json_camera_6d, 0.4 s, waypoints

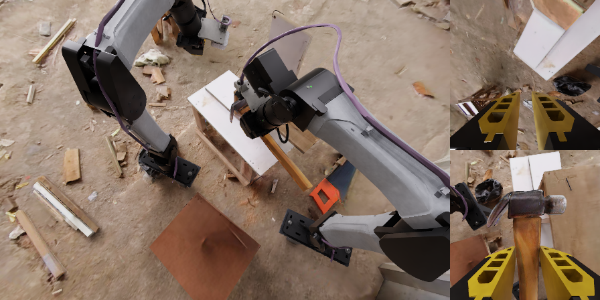R 79 -72 552, -19 3 98, 83 -54 18, 33. L -74 -313 630, 17 9 98, -19 98 -6, 18. Camera 692, -3 -39 -92
{"right": {"position": [0.079, -0.072, 0.552], "rotation": [-0.533, -0.843, -0.072, 0.825, -0.536, 0.177], "gripper": 0.033}, "left": {"position": [-0.074, -0.313, 0.630], "rotation": [0.967, 0.172, -0.186, -0.186, 0.981, -0.060], "gripper": 0.018}}

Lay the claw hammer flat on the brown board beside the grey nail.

{"right": {"position": [0.124, -0.115, 0.548], "rotation": [-0.625, -0.770, -0.126, 0.733, -0.635, 0.245], "gripper": 0.000}, "left": {"position": [-0.074, -0.313, 0.630], "rotation": [0.967, 0.172, -0.186, -0.186, 0.981, -0.059], "gripper": 0.018}}
